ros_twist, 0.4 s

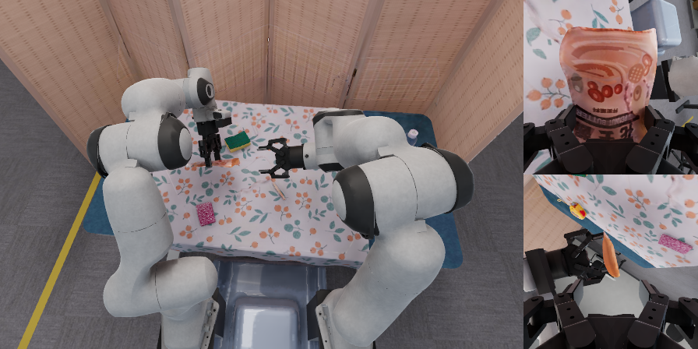R 448 32 214, 10 94 -34, -84 -11 -54, 65. L 480 212 142, -68 -14 -72, -73 24 64, 74. Camera -136 12 1105, 51 2 -86, 3 -100 0

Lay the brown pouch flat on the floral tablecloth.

right_twist: {linear: {x: 0.006, y: 0.098, z: -0.011}, angular: {x: 0.00, y: 0.00, z: 0.00}}
right_gripper: {position: 0.065}
left_twist: {linear: {x: -0.015, y: 0.034, z: 0.030}, angular: {x: -0.10, y: 0.27, z: -0.11}}
left_gripper: {position: 0.064}
